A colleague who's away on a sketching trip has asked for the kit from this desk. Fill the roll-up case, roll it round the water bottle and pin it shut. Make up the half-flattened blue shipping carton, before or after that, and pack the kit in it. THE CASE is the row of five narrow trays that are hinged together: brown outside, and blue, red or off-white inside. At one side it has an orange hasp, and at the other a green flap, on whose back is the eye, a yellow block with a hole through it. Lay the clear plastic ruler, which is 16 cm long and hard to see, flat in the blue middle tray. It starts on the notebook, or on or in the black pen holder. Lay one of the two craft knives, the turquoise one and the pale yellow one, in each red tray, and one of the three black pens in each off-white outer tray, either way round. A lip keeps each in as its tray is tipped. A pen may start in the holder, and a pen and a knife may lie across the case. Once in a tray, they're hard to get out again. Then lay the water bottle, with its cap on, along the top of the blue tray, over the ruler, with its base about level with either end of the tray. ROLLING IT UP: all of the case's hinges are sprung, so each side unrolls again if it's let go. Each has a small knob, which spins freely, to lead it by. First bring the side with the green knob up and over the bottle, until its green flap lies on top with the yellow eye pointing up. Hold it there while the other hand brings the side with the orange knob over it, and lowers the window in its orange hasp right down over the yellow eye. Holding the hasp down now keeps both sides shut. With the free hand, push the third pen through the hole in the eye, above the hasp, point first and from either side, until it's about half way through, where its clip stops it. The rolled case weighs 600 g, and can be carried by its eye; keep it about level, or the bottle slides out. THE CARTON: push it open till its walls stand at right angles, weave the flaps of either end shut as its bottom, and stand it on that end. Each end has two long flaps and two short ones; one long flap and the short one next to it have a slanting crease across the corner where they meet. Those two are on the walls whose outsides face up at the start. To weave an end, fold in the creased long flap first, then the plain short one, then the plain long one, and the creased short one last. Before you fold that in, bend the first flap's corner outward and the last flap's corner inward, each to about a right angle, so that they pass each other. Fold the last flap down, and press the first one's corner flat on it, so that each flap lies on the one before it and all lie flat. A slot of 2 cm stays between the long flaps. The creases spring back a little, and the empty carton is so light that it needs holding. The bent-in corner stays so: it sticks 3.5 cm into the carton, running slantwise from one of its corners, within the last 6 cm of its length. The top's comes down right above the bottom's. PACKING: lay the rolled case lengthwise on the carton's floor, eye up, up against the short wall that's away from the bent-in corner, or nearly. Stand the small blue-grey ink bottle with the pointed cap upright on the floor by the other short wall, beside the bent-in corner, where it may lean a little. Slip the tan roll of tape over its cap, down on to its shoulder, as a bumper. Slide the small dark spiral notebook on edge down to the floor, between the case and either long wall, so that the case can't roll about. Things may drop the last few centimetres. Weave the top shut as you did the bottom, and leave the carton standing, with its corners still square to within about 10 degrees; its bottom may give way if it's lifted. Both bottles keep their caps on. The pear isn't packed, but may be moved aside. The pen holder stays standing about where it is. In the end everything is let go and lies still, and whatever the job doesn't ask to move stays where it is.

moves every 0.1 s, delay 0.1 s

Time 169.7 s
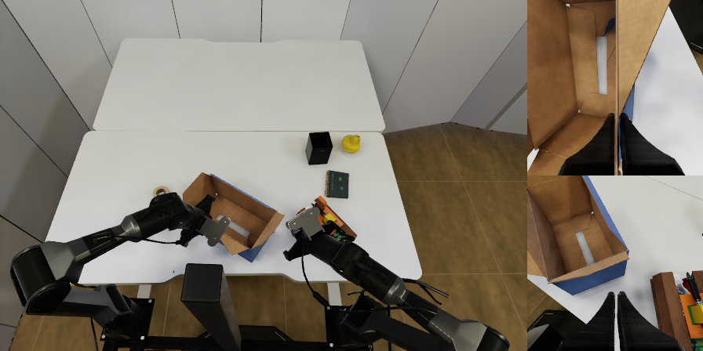C557 R522695334463572558582497557000 L464709342519594529451535420003

R469511522501506496500 L500502498
R468511522501506496500 L500502498
R467513523501506496500 L500502498
R470512521500506497500 L500502498
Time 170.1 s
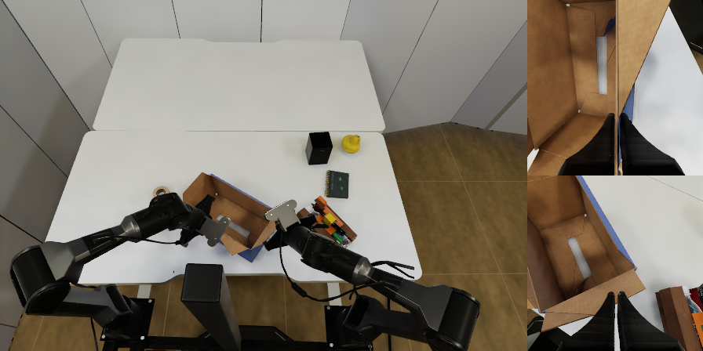C557 R512700341471574561585491551000 L464709342519594529451535420003

R469512521500506496500 L500502498
R467513522501506495500 L500502499
R471513520501505495500 L500502499
R476518523501506495500 L500502499
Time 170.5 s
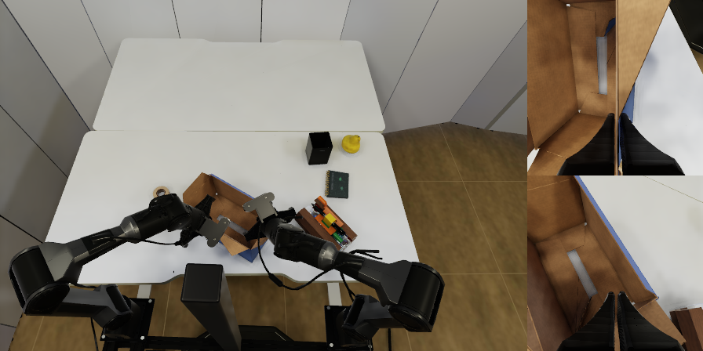C557 R501704348477575562588488547000 L464709342520593530451536421003

R479522525500506495500 L500502499
R485518520500505496500 L500502499
R494510513500503497500 L500502499
R500504508 L500502499
